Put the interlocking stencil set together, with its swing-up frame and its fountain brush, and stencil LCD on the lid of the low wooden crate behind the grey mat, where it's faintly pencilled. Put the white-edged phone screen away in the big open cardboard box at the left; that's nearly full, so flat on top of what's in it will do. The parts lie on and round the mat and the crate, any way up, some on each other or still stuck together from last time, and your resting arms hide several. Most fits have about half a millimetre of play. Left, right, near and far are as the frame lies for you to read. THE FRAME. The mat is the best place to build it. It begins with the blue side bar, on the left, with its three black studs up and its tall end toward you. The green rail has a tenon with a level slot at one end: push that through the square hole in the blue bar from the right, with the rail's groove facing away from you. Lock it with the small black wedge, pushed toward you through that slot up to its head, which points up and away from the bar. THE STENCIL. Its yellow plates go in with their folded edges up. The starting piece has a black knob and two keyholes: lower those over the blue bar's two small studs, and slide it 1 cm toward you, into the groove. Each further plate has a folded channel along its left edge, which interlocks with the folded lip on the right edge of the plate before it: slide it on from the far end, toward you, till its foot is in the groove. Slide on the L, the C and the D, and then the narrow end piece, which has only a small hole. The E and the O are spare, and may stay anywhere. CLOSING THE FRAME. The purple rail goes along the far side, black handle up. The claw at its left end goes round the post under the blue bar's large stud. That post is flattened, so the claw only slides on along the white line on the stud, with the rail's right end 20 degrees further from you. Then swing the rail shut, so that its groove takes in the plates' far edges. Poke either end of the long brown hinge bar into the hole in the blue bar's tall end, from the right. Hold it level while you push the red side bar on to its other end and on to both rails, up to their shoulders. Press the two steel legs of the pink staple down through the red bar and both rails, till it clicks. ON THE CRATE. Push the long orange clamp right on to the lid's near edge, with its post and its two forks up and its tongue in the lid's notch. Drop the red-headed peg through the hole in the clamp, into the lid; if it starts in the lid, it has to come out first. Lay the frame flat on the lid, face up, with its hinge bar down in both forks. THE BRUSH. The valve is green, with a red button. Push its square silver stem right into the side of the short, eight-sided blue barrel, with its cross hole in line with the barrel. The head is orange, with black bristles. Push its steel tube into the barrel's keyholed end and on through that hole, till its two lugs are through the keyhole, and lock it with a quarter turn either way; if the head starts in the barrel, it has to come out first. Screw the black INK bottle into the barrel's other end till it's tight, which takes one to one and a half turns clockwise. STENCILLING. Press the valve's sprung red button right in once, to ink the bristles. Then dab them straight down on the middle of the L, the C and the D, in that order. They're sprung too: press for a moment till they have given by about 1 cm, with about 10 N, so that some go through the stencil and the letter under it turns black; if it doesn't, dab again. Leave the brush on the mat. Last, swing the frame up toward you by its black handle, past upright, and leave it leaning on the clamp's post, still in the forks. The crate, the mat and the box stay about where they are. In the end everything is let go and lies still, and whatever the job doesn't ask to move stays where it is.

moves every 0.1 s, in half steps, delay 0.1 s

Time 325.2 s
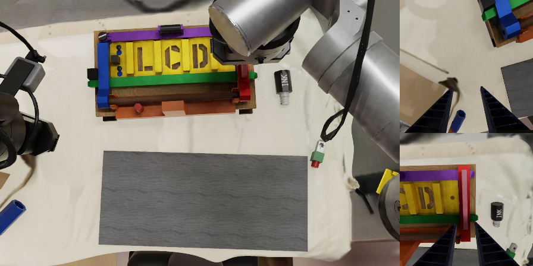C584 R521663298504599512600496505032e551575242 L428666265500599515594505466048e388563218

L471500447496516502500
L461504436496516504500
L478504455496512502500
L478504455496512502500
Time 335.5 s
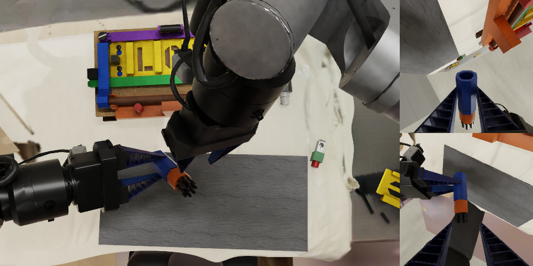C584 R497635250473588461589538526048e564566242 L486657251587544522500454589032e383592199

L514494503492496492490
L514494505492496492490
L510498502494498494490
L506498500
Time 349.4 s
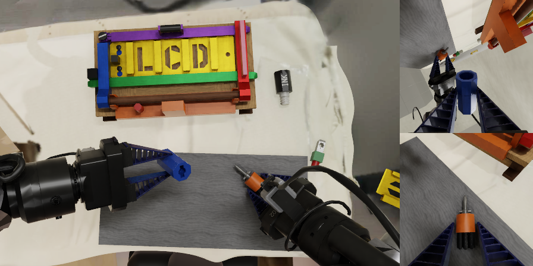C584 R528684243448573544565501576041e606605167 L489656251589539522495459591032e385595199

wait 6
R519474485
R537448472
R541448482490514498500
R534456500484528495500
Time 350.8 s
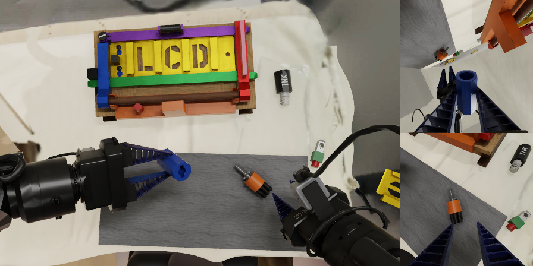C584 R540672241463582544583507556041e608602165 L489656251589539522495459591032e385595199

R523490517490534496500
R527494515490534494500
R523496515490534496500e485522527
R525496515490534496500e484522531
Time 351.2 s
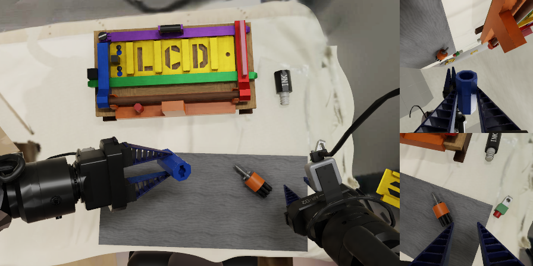C584 R546671244480587545596507529041e603608169 L489656251589539522495459591032e385595199

R525500513492534494500
R527500515494536494500
R525504513494536494500
R527506513494536494500
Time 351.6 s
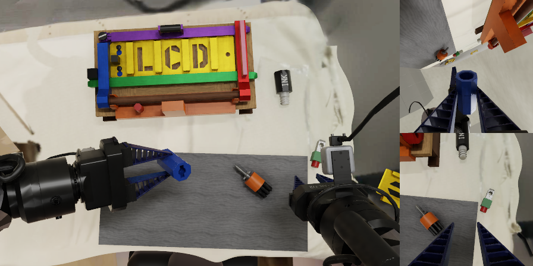C584 R552671247496590543600503502041e599613174 L489656251589539522495459591032e385595199

R523510511496532494500e485512529
R521510511498528494500e493504528
R518508507498522496500
R514506507498518498500
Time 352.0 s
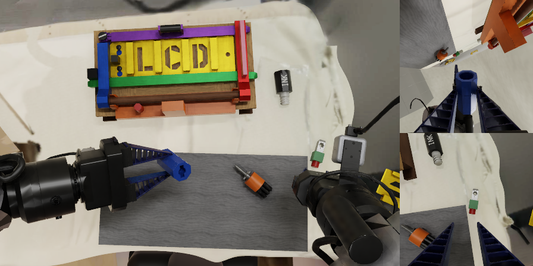C584 R556673249507591541599500483041e596616178 L489656251589539522495459591032e385595199

R512508505498516496500
R514508507500516496500
R512508505498516498500e503496518
R512506503498514498500e507492520
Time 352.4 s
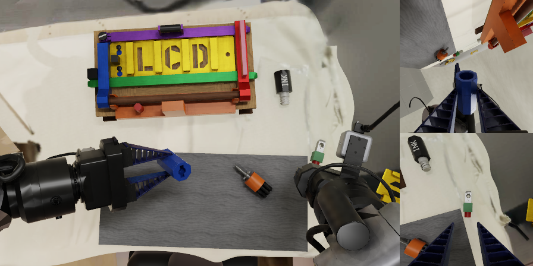C584 R559674250515591539595498469041e593618181 L489656251589539522495459591032e385595199

R508502502500506498500
hold
hold
hold
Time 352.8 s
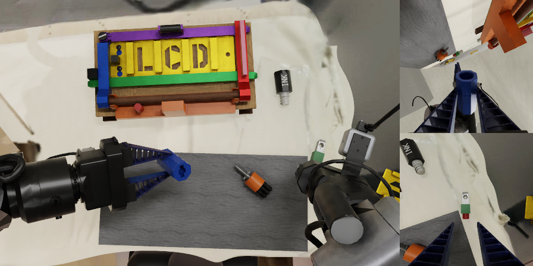C584 R560674250516591539594497467041e594617183 L489656251589539522495459591032e385595199

R506520506
R505534512500498498500
R506532508
R502526508
R504522510e505492512
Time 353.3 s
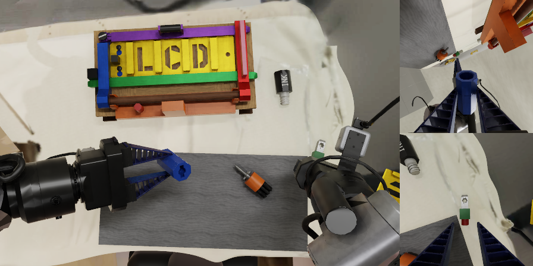C584 R561680252517591539595496468041e594617183 L489656251589539522495459591032e385595199

R502520508e507492512
R504516506
R502514506
R502512506
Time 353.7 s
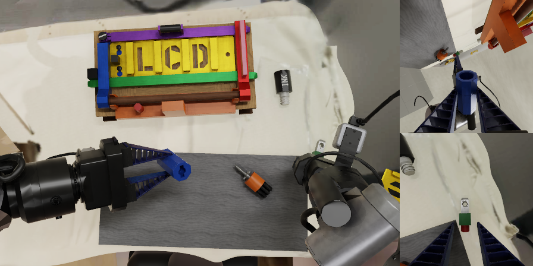C584 R562684254517591539595496468041e594616184 L489656251589539522495459591032e385595199

R500508504
R500508504
R500510504
R500506504500500500460
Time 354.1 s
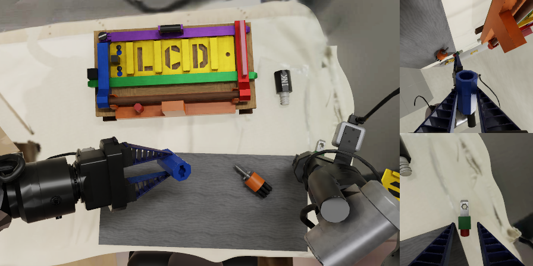C584 R562686255517591539595496468041e594616184 L489656251589539522495459591032e385595199

R500502502500500500460
R498500502500500500475
R498500500500500500481
R498500500500500500481
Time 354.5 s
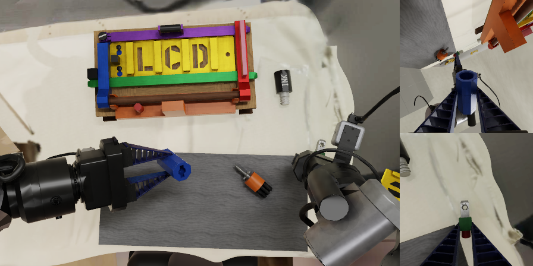C584 R562686255517591539594496467020e594616185 L489656251589539522495459591032e385594200

R500500500500500500481
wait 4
R498470500 L504500500486502497490
R498440500 L506500498474504495490
R498444506 L506500502482504495490
R474460497498498506490e509486524 L504500500484504495490
R449464488493498512490e502488534 L506500498480506495490
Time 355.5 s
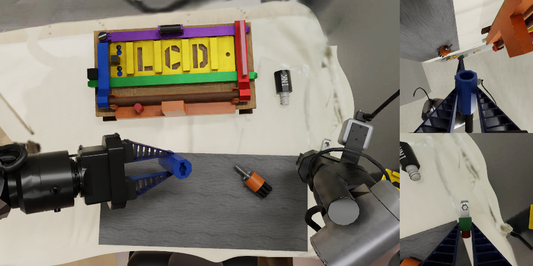C584 R561678254516591538595496468020e595615187 L490656251591539515496472596032e386594203

R440458489495496512490 L506498502478506497490
R460472492498498508490 L504498502486504497490
R456476492498498510490 L504500500488504497490
R445472485493498512490e500484540 L506500498480504497490
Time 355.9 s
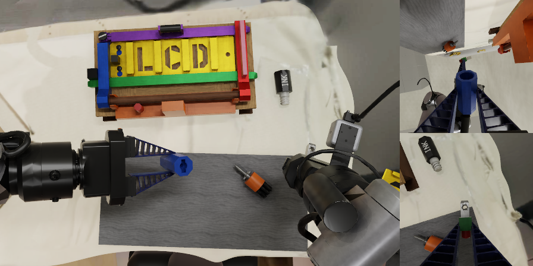C584 R551671252509594534595502469020e594614192 L490656251592539507499485599032e389594207

R435466487493498514490e502476552 L506498500478504497490
R460476494498498506490 L504500502488504499490
R456478490498498508490 L504500500486504499490
R443474483493498512490e494482540 L506498498480504497490e516512511
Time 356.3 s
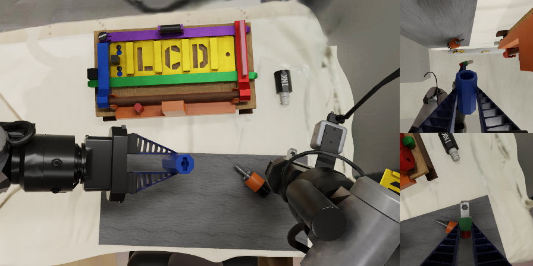C584 R540666249502595530595508469020e593612200 L491656251593538500501498600032e391594210

R435468485493498514490e496474550 L506498500480504497490e517514513
R460476494498496508490 L504500502486502499490
R456478490498496510490 L504500502486504499490
R445472483493498512490e488480539 L506498500482506499490
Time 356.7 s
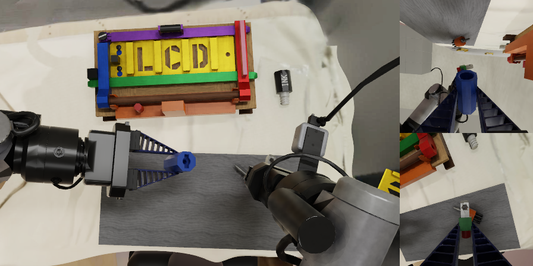C584 R529661246494596526594514470020e591609207 L492656251593536492504512599032e394595213

R435466485493498514490e486470551 L506500502480506501490
R458478494498498508490 L504498502486504499490
R454480490496498508490 L504498500486504499490
R443474483493498512490e482476539 L504500498480504501490
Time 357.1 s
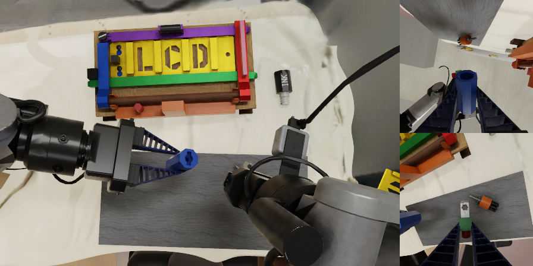C584 R518656243486597522593520470020e588606214 L493656251593534485507524597032e398596217

R437468483493498514490e486466545 L506498500478506501490
R462478492496498508490 L504500500486504501490
R458480490496498508490 L504500502488504501490e518512507
R453478488494500510490e484472531 L504500500484504501490e522514507
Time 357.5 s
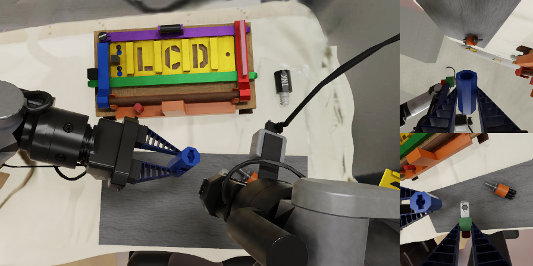C584 R508651239478596517592526471020e584602220 L493656250592533477510537592032e402597220

R452478490496498510490e490462536 L504498502486502501490
R468484496498498506490 L502500500488504501490
R472486493496500506490 L504498500490504500490
R482490495e497476518
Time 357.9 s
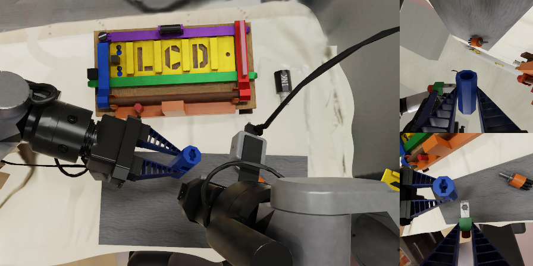C584 R499647237472595513591531471020e581598225 L494656250591531472512546588032e406598222

R484496505e503470518
R489500512500498502490
R488500509
R488500509498500502490
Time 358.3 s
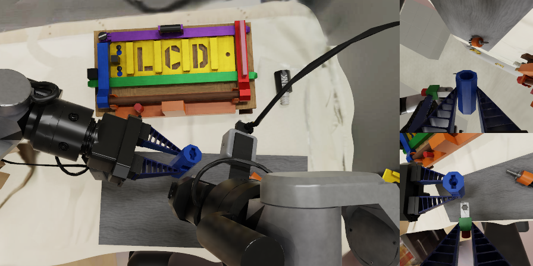C584 R496646238470595512590532471020e580595228 L494656250591531471512547587032e407599222

R486498507498500504490
R488498507e500486508
R490498508498500502490e500484508
R496500508
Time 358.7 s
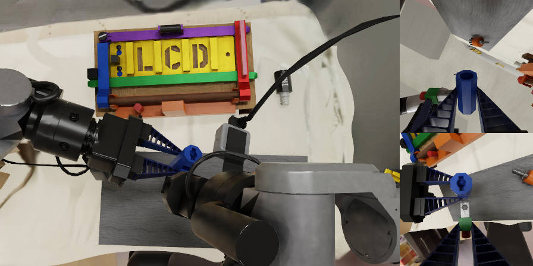C584 R493646239468594510589534471020e579594229 L494656250591531471512547587032e407599222

hold
hold
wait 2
R498502500504502498490
R498502500506502496490
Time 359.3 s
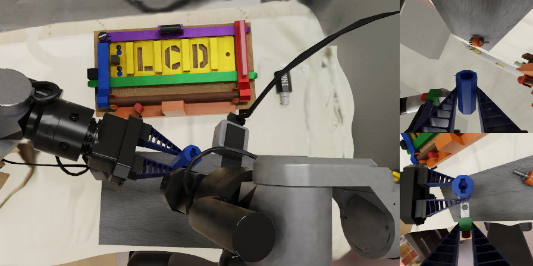C584 R493646240468594511589533470020e579593230 L494656250591531471512547587032e407599222

hold
hold
hold
hold
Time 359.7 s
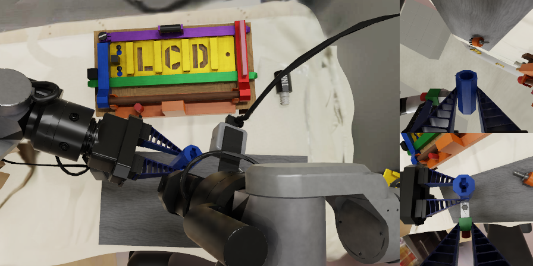C584 R493646240469594512590533471020e578593230 L494656250591531471512547587032e407599222

hold
hold
hold
R500504506
R501506512
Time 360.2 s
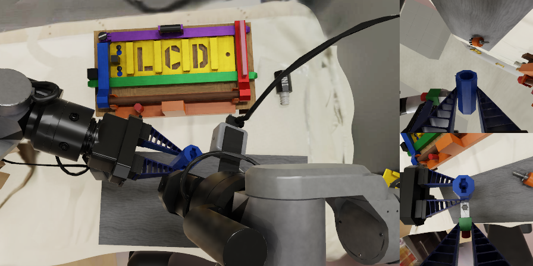C584 R493646240470594513590533470020e578593230 L494656250591531471512547587032e407599222

R502506510
R502506510
R501508512
R504506510
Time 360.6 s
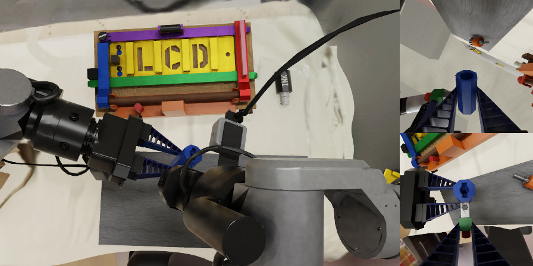C584 R493647242470594513590533471020e578593230 L494656250591531471512547587032e407599222

R503506512
R503506514
R501506512
R501506512
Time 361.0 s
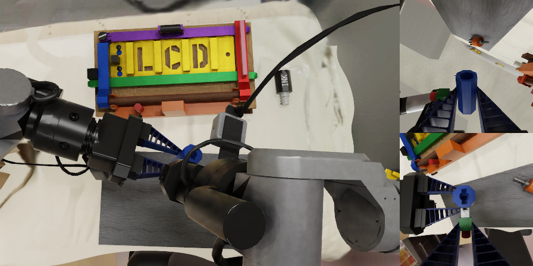C584 R493648244470594513590533471020e578593230 L494656250591531471512547587032e407599222

R503508514
R502506510
R502506510
R501506514
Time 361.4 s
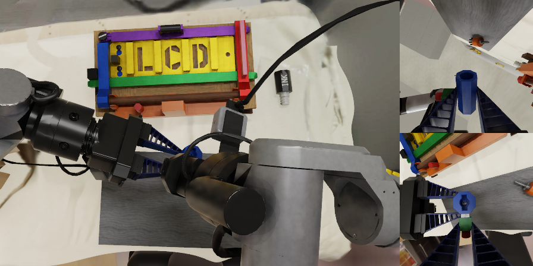C584 R493649246470594513590533471020e578593230 L494656250591531471512547587032e407599222

R501506512
R502504506
R502502504
R502502504
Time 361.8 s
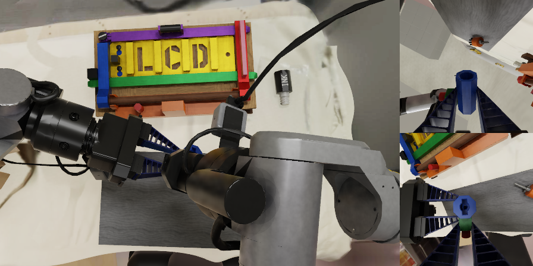C584 R493650247470594513590533471020e578593230 L494656250591531471512547587032e407599222

R502502504
R502502504
R502500504
hold
hold
R500500500
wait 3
R500500500500500500514
R500500500500500500512
R500500500500500500509
L500502504
L500502504
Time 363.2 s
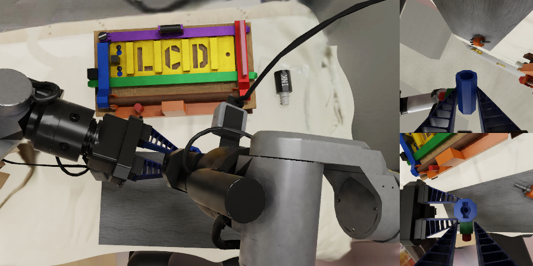C584 R493650247470594513590533470031e578593230 L494656250591530470513547587032e407599222

L498502504
hold
hold
hold
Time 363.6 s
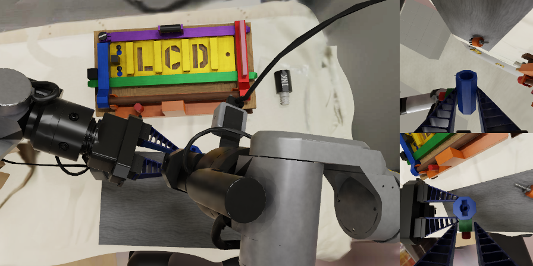C584 R493650247470594513590533470031e579593230 L494656250591531471512547587032e407599222

hold
R514466495502498500500
R529434489502496500500
R541450490514484503522
R549482486522472503522
R553506477522468501512
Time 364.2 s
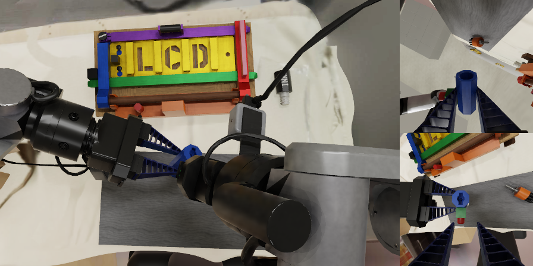C584 R500642245468593516592535480046e586589228 L494656250591531471512547587032e407599222

R549510480522468501500
R547516478522468501500
R547518482524470501500
R545522480524470499500
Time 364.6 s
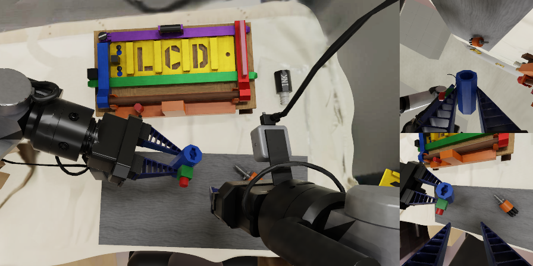C584 R511644242463590523593536508052e600586217 L494656250591531471512547587032e407599222

R545526480522470497500
R541532482522470497500
R539536486524472497500
R537544484524472495500
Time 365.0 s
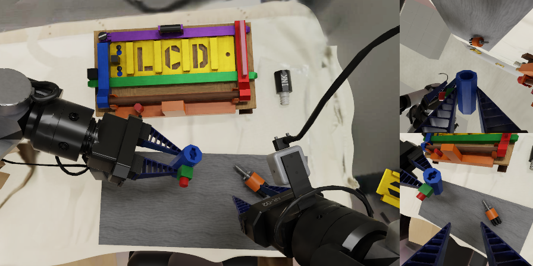C584 R520650240458585531589530535052e611582204 L494656250591531471512547587032e407599222

R535548484522472495500
R533552484522472495500e522480453
R535556490524474493500
R533558490522476493500
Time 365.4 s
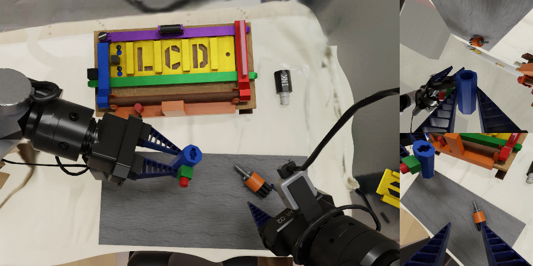C584 R528661238454579539578516561052e616579192 L494656250591531471512547587032e407599222

R526550491516482495500
R520542493514486495500
R510522496508492496500
R506518496504494498500
